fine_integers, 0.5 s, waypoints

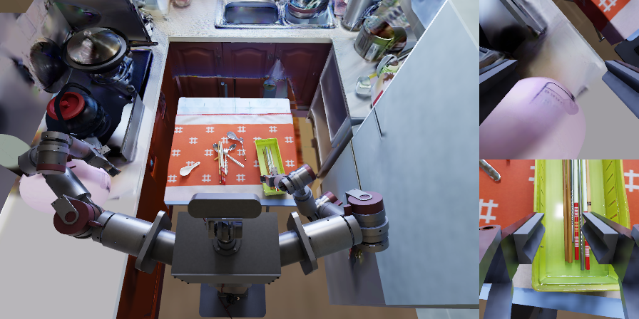R 346 -182 74, 51 6 -86, 12 -99 1, 39. L 299 484 275, 27 2 -96, -66 -72 -20, 82. Camera -200 -30 1222, 49 0 -87, 1 -100 1
34594,-18212,7381,-29953,-1846,-8316,3946,29876,48434,27459,-27850,11074,-3765,8229

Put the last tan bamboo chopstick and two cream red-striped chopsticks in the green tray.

33092,1436,7867,-29313,-4426,-7925,4180,29877,48431,27461,-27850,11075,-3765,8229
